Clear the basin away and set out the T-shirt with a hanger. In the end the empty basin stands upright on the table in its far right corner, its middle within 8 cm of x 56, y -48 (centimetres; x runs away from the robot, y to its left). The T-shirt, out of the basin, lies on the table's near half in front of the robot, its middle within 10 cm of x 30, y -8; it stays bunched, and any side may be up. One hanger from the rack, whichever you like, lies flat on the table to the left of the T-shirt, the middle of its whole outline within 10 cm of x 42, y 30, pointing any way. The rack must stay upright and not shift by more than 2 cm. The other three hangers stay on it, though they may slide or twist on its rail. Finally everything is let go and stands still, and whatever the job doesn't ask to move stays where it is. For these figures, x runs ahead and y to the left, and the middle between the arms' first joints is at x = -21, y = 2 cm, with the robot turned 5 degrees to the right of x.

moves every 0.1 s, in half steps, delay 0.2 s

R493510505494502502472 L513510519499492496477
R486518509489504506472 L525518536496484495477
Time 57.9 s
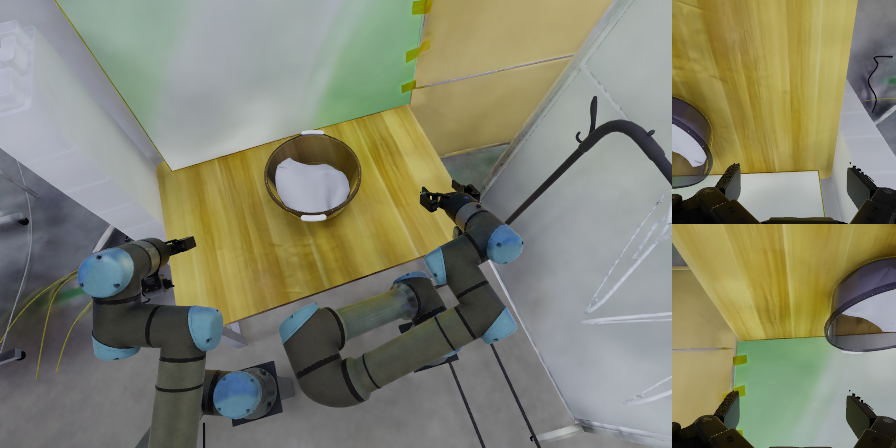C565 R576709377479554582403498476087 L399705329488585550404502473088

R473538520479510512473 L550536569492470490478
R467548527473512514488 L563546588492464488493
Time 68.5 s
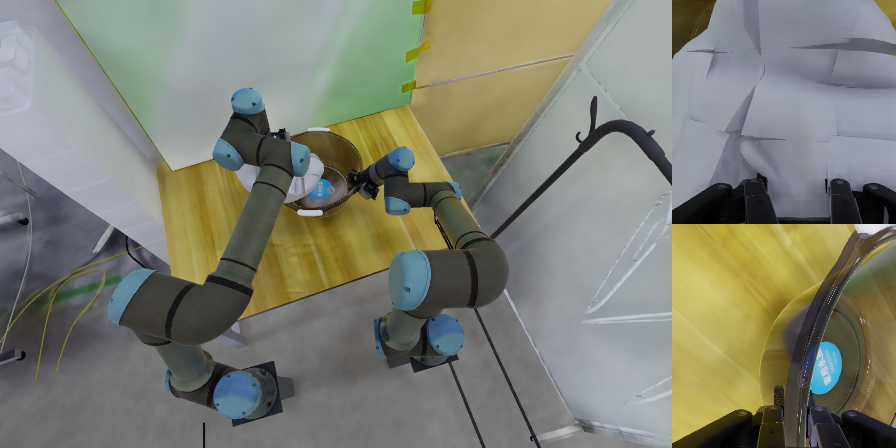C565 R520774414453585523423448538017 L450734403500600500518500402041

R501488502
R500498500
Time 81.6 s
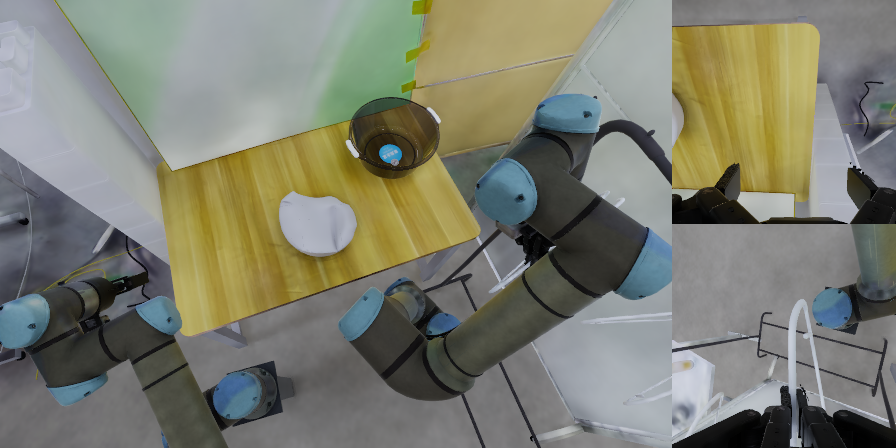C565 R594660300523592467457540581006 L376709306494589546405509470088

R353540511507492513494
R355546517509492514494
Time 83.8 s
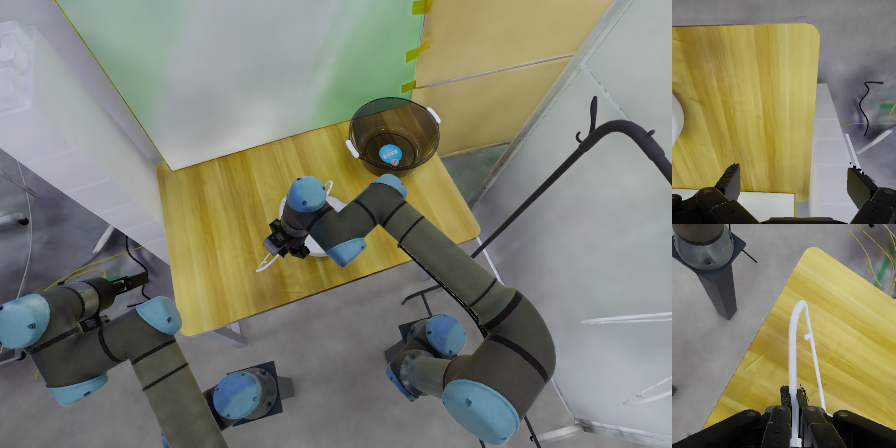C565 R463727335469595501428476565006 L376709306494589546405509470088

R379580543511490519494
R379580543510490518494
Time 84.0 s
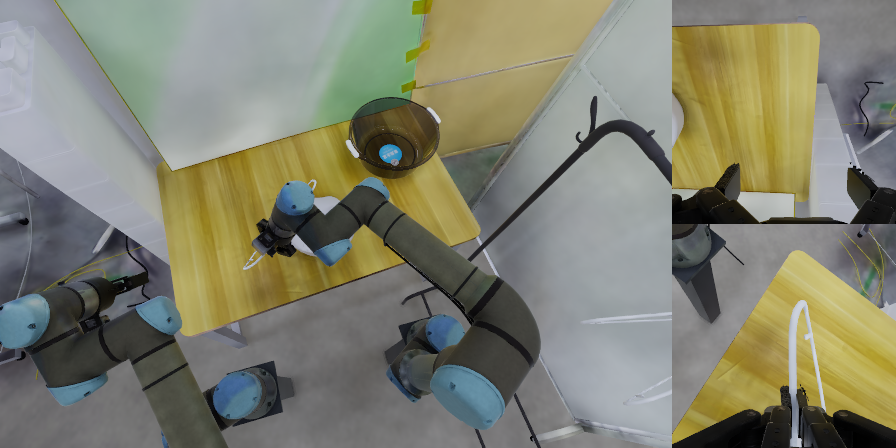C565 R452735339462593503428469562006 L376709306494589546405509470088

R377582543510490518494
R377582541510490518494
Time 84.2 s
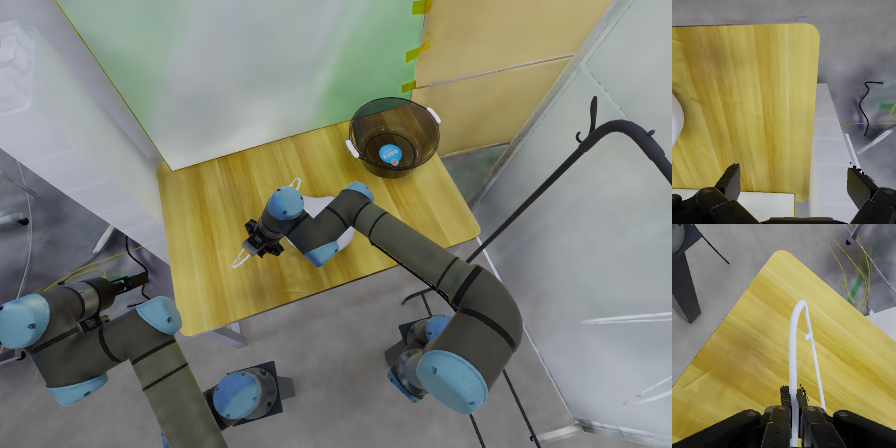C565 R441742343457590505428462558006 L376709306494589546405509470088

R377580543511490519494
R382580539510492518494
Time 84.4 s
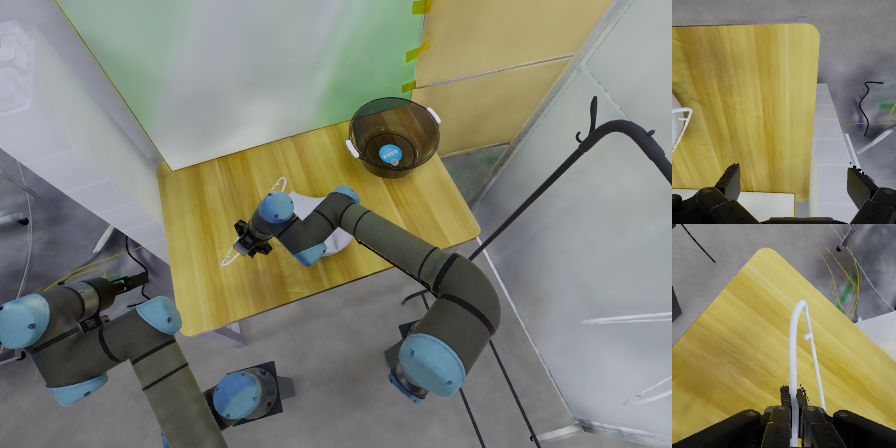C565 R430749347452588507428457554006 L376709306494589546405509470088

R384582539510492518494
R390584530507492514494
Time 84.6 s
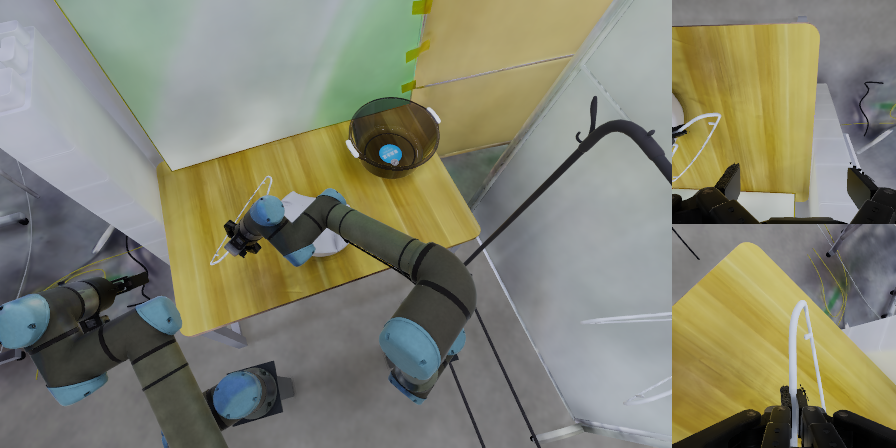C565 R419757351447584508430450551006 L376709306494589546405509470088

R395586528507492513494
R405588519505496507494
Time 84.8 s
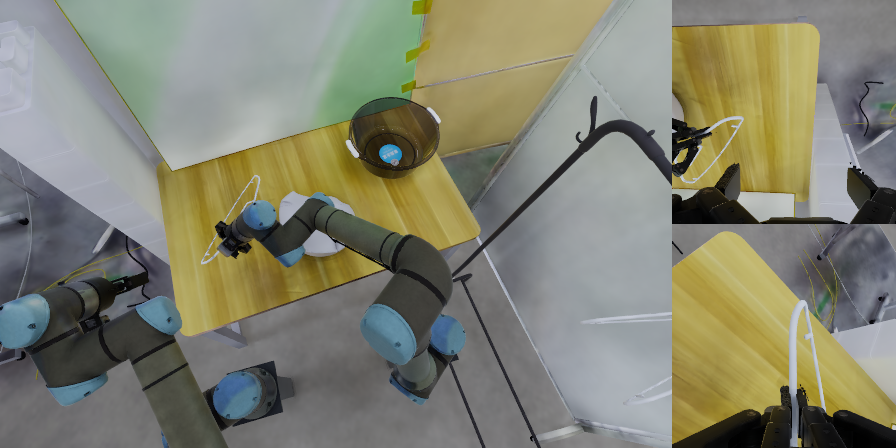C565 R409764354442581509431445548006 L376709306494589546405509470088

R410590515504498505494
R420592507
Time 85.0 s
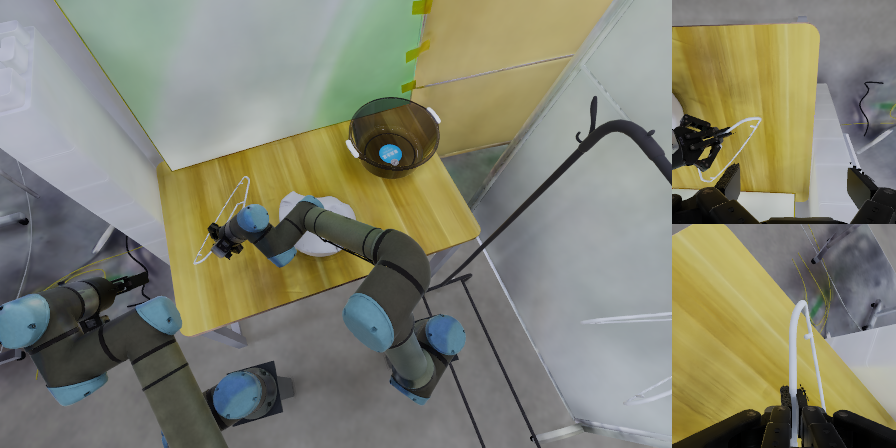C565 R400772356440579509432443545006 L376709306494589546405509470088

R423594504
R432592501
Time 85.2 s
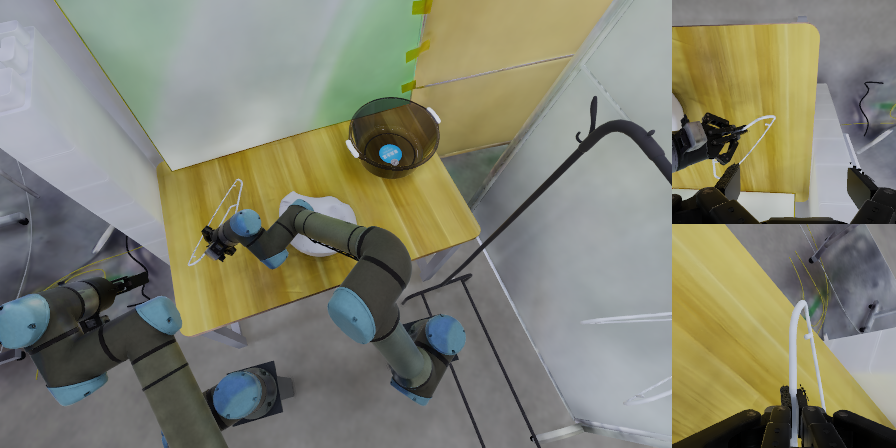C565 R392780357439579510432442545006 L376709306494589546405509470088

R437590501
R462574501
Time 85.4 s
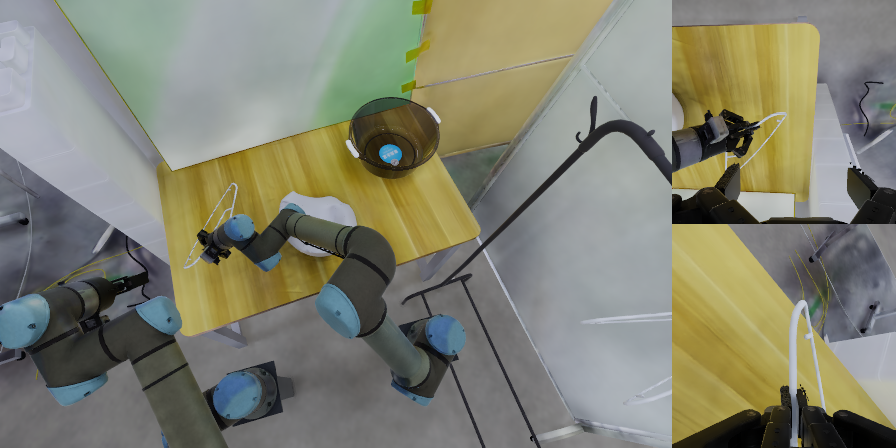C565 R386789357439579510432442545006 L376709306494589546405509470088

R481558500
R498546501
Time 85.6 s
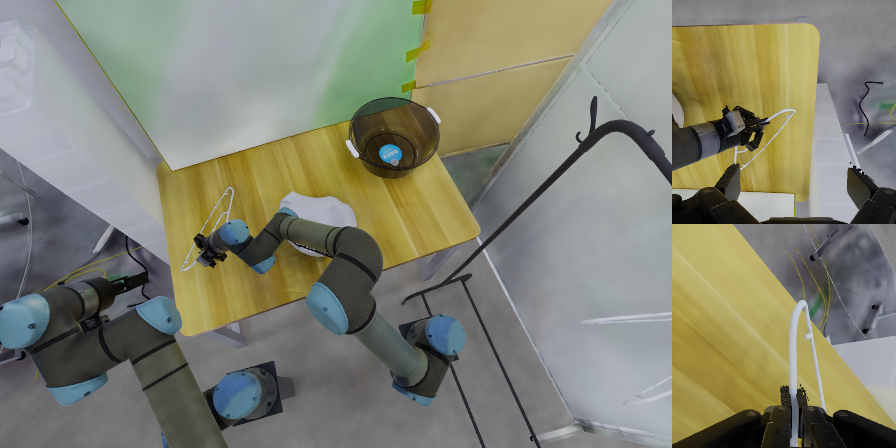C565 R381797357439579510432442545006 L376709306494589546405509470088

R500548500
R501546497
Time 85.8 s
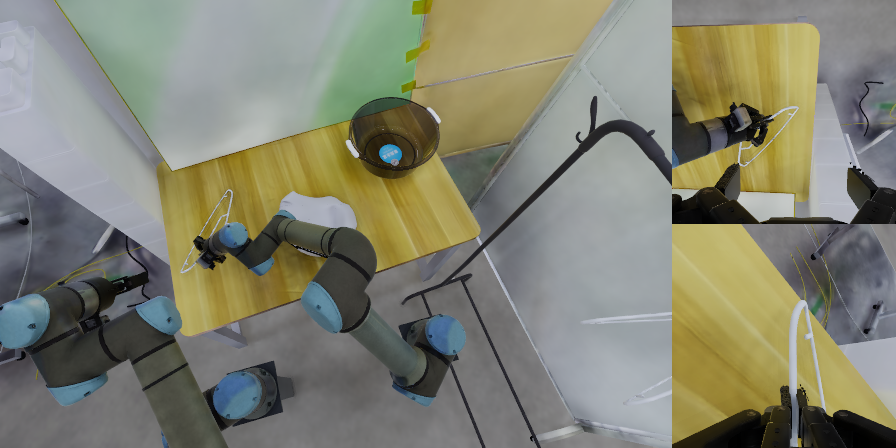C565 R381800357439578510432442545006 L376709306494589546405509470088

R501544497
R501528497500500500516
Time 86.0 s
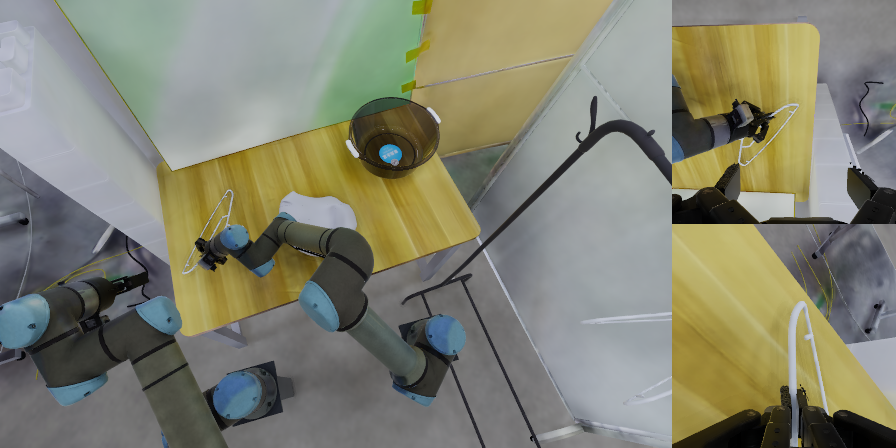C565 R381804357439578510432442545006 L376709306494589546405509470088

R500514500500500500516
R502504499500500500516
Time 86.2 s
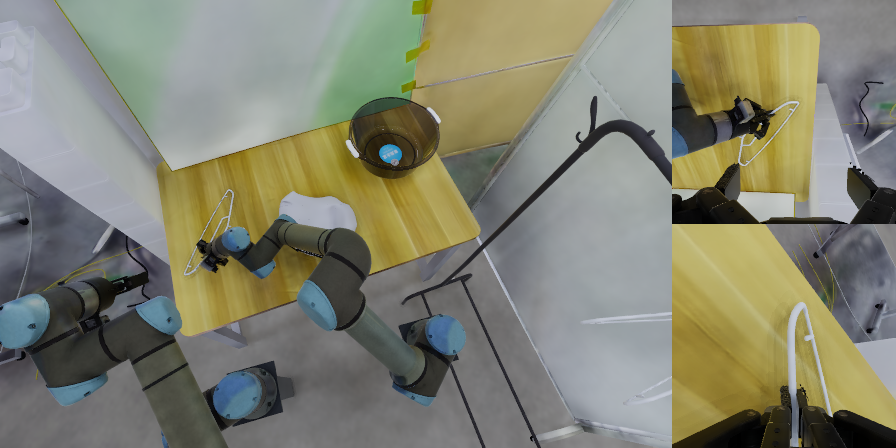C565 R381807357439578510432441545006 L376709306494589546405509470088

R500502500500500500506
hold
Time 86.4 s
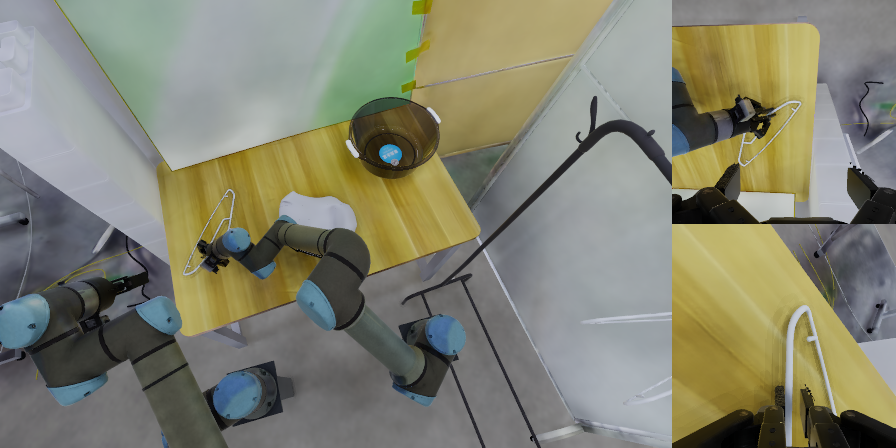C565 R381807357439578510432441545022 L376709306494589546405509470088

hold
hold
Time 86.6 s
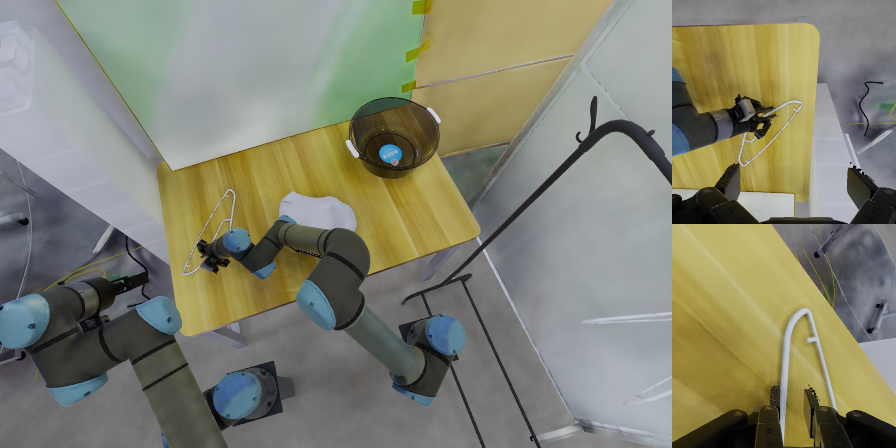C565 R381807357439578510432441545022 L376709306494589546405509470088

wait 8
R514482497
R528464496
R550430491500500500540
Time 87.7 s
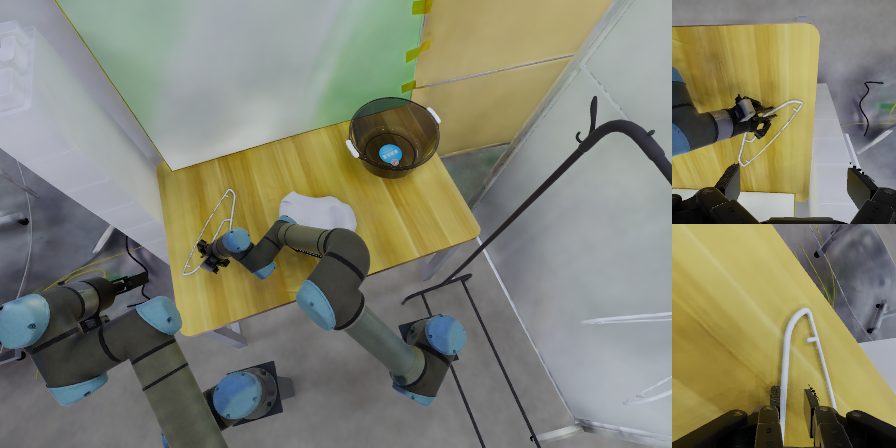C565 R381807357439578510432441545022 L376709306494589546405509470088

R558412490500500500540
R566384483500500500540
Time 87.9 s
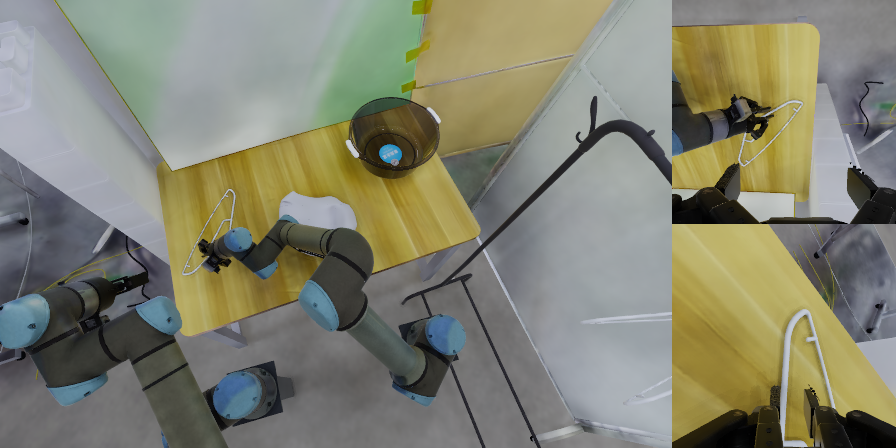C565 R385802356439578510432441545022 L376709306494589546405509470088

R569368480500500500540
R568362476500500500540
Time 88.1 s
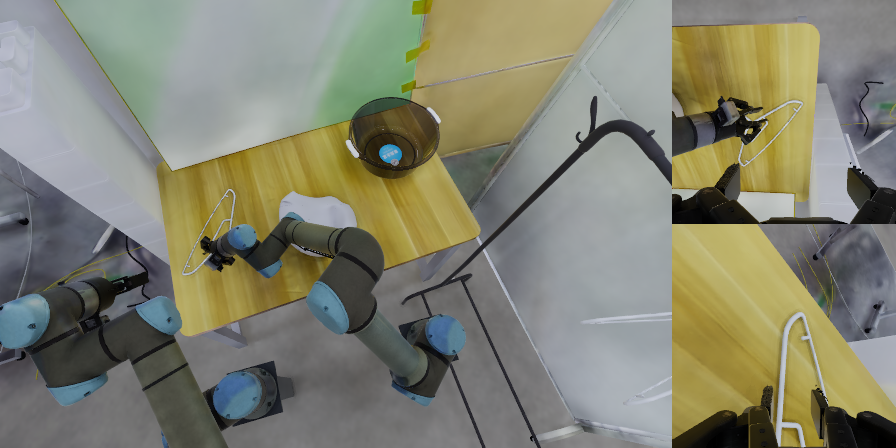C565 R390793355439578510432441545046 L376709306494589546405509470088

R567366479500500500529
R550398485500500500517
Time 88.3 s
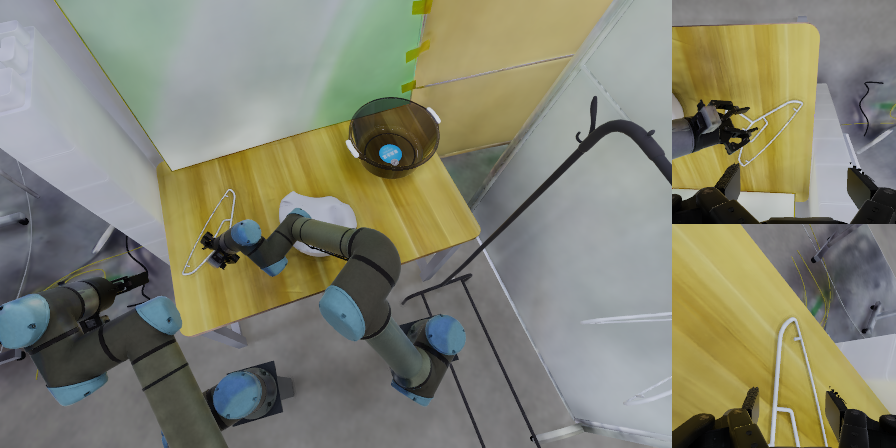C565 R397780353439578510432441545070 L376709306494589546405509470088

R538426489500500500505
R517468494
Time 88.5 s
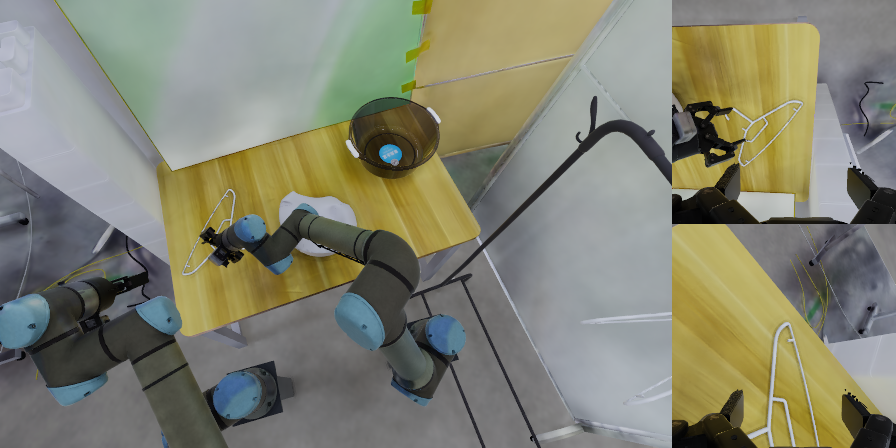C565 R402769351439578510432441544087 L376709306494589546405509470088

R509486497
hold
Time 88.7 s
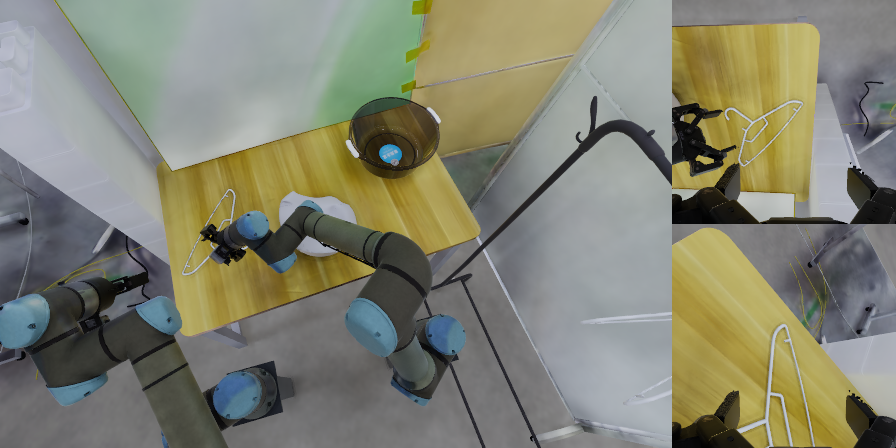C565 R404765351439578510432441544087 L376709306494589546405509470088

hold
hold
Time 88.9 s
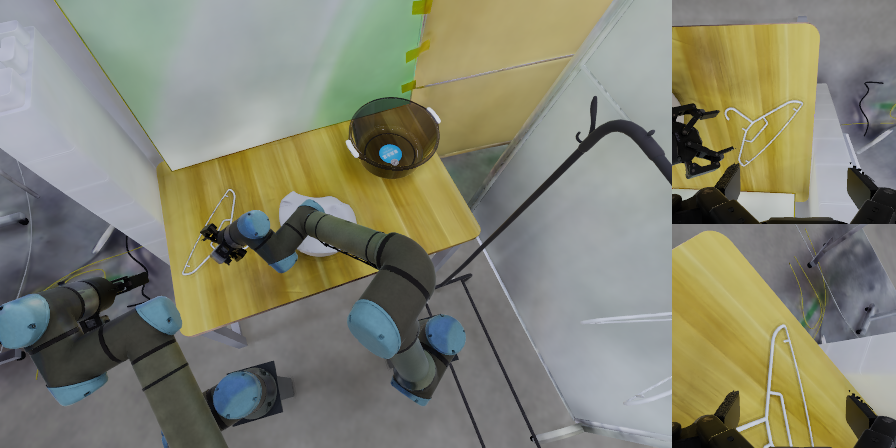C565 R404765351439578510432441544087 L376709306494589546405509470088

hold
hold
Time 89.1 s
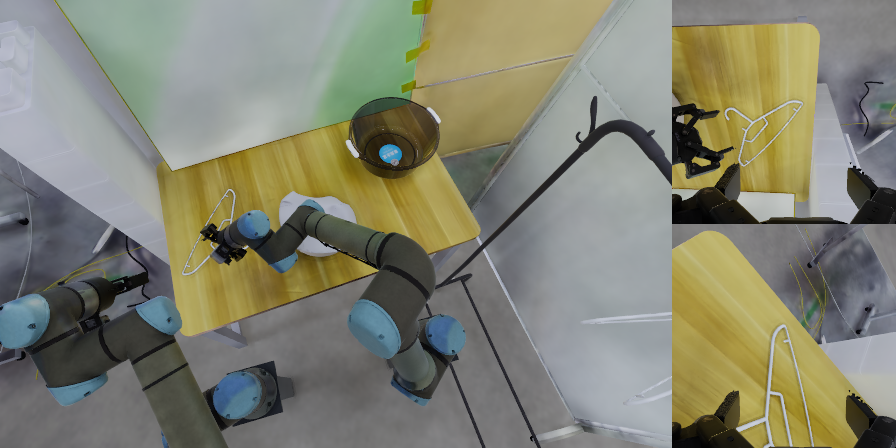C565 R404765351439578510432441544087 L376709306494589546405509470088

hold
hold
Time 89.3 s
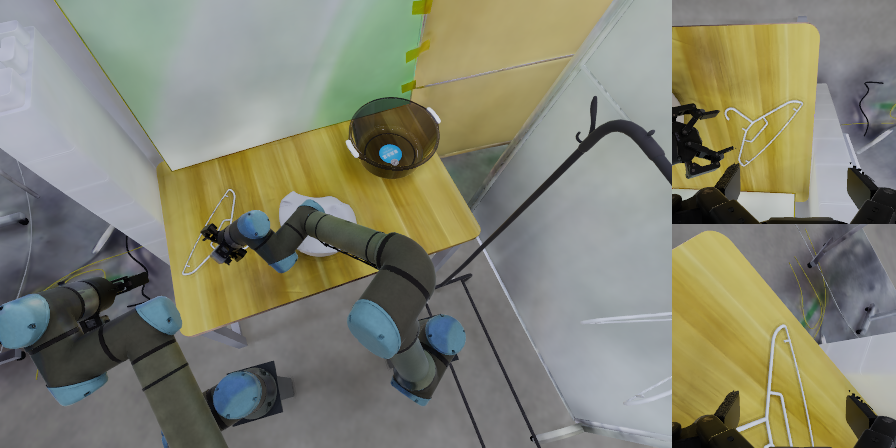C565 R404765351439578510432441545087 L376709306494589546405509470088

hold
hold
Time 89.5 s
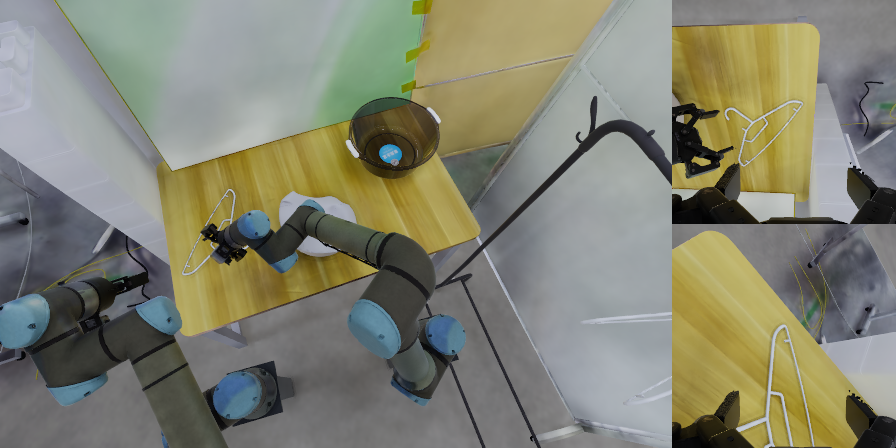C565 R404765350439578510432441545087 L376709306494589546405509470088

hold
hold
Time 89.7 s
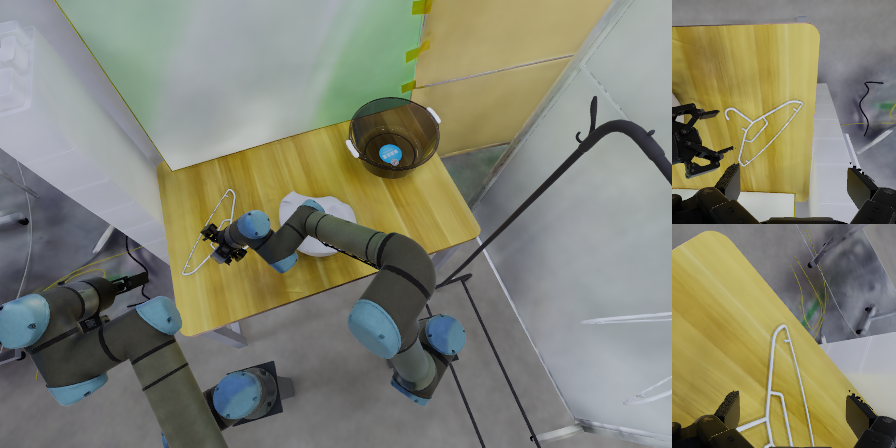C565 R404765350439578510432441545087 L376709306494589546405509470088

hold
hold
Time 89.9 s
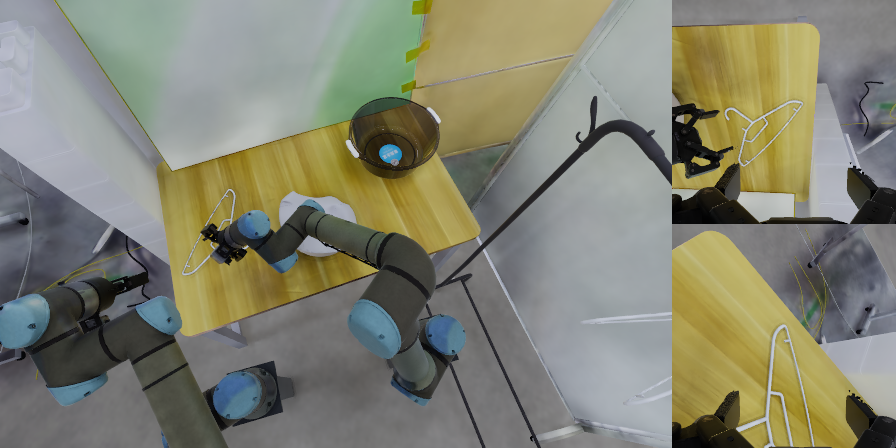C565 R404765350439578510432441545087 L376709306494589546405509470088

done
